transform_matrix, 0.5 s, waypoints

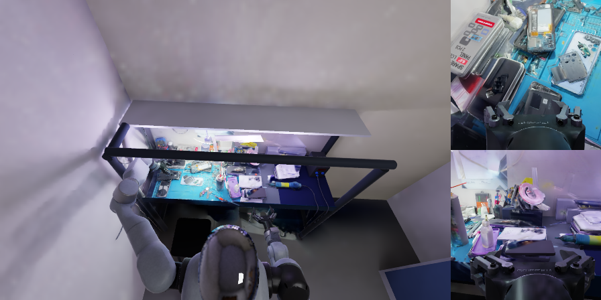R 416 -219 109, 95 14 -29, 15 -99 0, 102. L 680 420 69, 35 -35 -87, -88 -44 -18, 76. Camera -64 15 1239, 64 1 -77, 4 -100 2
right matrix: 0.289 0.146 0.946 0.416 0.042 -0.989 0.140 -0.219 0.956 -0.001 -0.292 0.109; gripper: 0.102
left matrix: 0.323 -0.879 0.352 0.680 -0.827 -0.443 -0.347 0.420 0.461 -0.179 -0.869 0.069; gripper: 0.076

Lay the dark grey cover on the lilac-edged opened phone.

left matrix: 0.070 -0.968 0.239 0.662 -0.912 -0.159 -0.378 0.428 0.404 -0.192 -0.895 0.060
